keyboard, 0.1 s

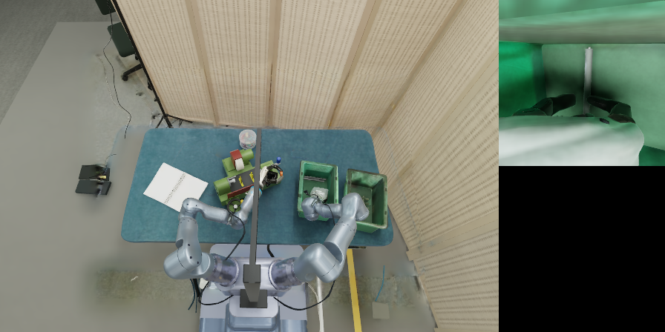R 317 1380 527, -6 94 -34, 14 35 93, 14, tips 0 106 102, -20 122 130, -26 79 87, -42 75 79, -59 69 78. L 133 1173 596, 99 0 13, -13 0 99, 22, tips 1 94 114, 21 119 144, 30 69 105, 44 68 91, 58 62 77. Camera 1407, -2 88 48, 100 2 0

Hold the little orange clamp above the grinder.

R> a1 r19 s2 z7 L> x22
